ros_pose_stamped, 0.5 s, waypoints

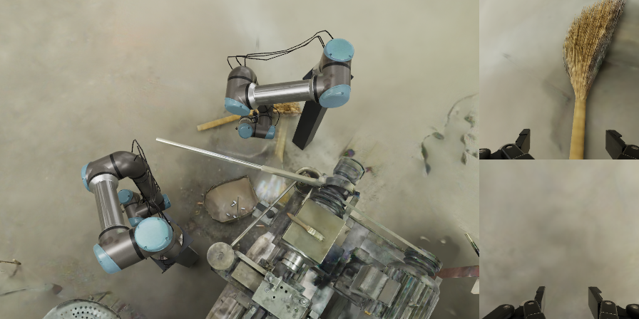R -344 -442 147, 12 20 -97, -65 76 7, 52. L -312 306 230, -42 48 -77, 75 -29 -59, 87. Camera 335 -424 2389, -21 22 -95, 72 69 0
right_pose: {position: {x: -0.3441, y: -0.4416, z: 0.1467}, orientation: {x: -0.339, y: 0.934, z: 0.072, w: 0.091}}
right_gripper: {position: 0.0525}
left_pose: {position: {x: -0.3119, y: 0.3065, z: 0.2299}, orientation: {x: -0.801, y: -0.493, z: 0.058, w: 0.335}}
left_gripper: {position: 0.0869}

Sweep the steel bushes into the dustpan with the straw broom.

finished: true
